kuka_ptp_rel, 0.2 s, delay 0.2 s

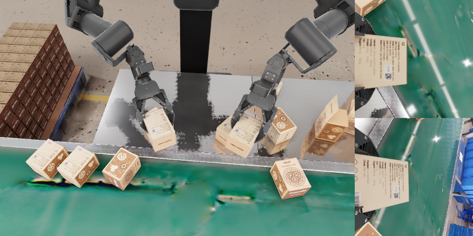R joints -19 -42 34 -120 -58 44 -24, 514 -83 140, 71 41 -57, 49 -87 -2, 68. L joints -43 53 -43 -109 85 64 26, 510 189 138, 50 -28 -82, -48 -88 0, 68. Camera 1001 39 859, -60 -7 -80, -10 99 -2

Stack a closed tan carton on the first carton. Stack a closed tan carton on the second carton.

R: PTP_REL {A1 6.26, A2 -4.01, A3 -2.31, A4 -2.81, A5 1.91, A6 -4.00, A7 2.81}
R: GRIP(61.6)
L: PTP_REL {A1 2.97, A2 2.70, A3 -0.13, A4 -4.76, A5 0.16, A6 -1.95, A7 0.65}
L: GRIP(61.1)
